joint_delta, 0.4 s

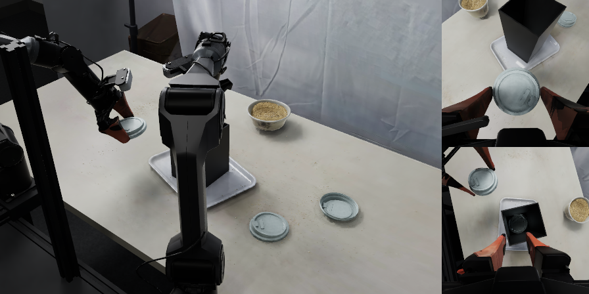R joints 33 98 -84 16 63 -51, 306 -33 203, 15 36 -92, 98 -20 8, 42. L joints -20 73 -37 -30 35 52, 246 151 133, 36 -39 -85, -76 -66 -2, 90. Camera -454 -725 834, 63 52 -57, 63 -78 -1

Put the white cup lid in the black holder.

R479453548557491595501 L433500406467558553497
